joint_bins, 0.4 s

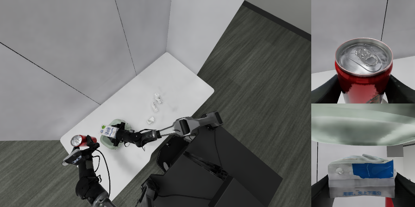R joints 62 149 -134 -53 32 -117, 404 249 159, 75 49 -45, -54 84 2, 64. L joints 24 83 -56 94 -29 -81, 435 360 273, 91 -15 -40, -18 -98 -3, 57. Camera 188 69 875, 22 -21 -95, -68 -73 0

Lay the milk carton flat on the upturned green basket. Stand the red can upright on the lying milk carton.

127 132 143 98 117 161 136 128 128 129 125 127 131 118
